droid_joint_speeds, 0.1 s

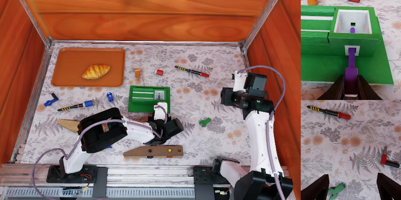R joints -10 61 54 -43 -7 -8, 299 -345 202, 64 0 -76, -1 -100 -1, 60. L joints -70 122 65 0 -53 -52, 287 -60 35, 86 -3 -51, -3 -100 2, 14. Camera -146 5 957, 48 -2 -88, 0 -100 3

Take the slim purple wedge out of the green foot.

[0.00, 0.00, 0.00, 0.00, 0.00, 0.00, 0.34, -0.05, -0.03, -0.05, -0.02, -0.01, -0.05, 1.00]
